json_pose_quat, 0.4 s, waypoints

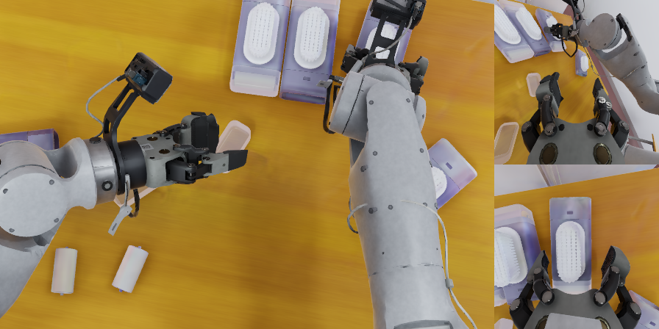R 650 -111 34, 64 -8 -77, -11 -99 0, 104. L 424 78 191, 47 -80 -36, -46 -57 68, 60. Camera 215 5 996, 23 5 -97, 22 -98 0
{"right": {"position": [0.650, -0.111, 0.034], "rotation": [0.021, 0.939, -0.053, 0.340], "gripper": 0.104}, "left": {"position": [0.424, 0.078, 0.191], "rotation": [0.452, 0.820, -0.092, 0.340], "gripper": 0.060}}

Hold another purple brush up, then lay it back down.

{"right": {"position": [0.650, -0.105, 0.026], "rotation": [0.020, 0.938, -0.053, 0.343], "gripper": 0.064}}
